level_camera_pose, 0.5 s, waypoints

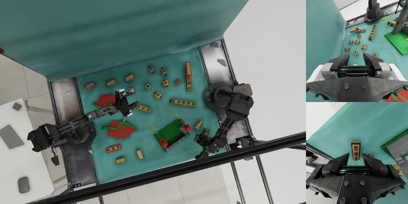R 346 1460 -50, 8 97 24, -95 0 32, 49. L -91 1281 182, 76 49 43, 29 33 -90, 46. Camera 1495, 1 99 12, 100 -1 0
R586865238508597524405500532049 L477820296576549543529533410046

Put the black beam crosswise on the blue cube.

R587870239508597525405500532050 L477820295576549543529533410047
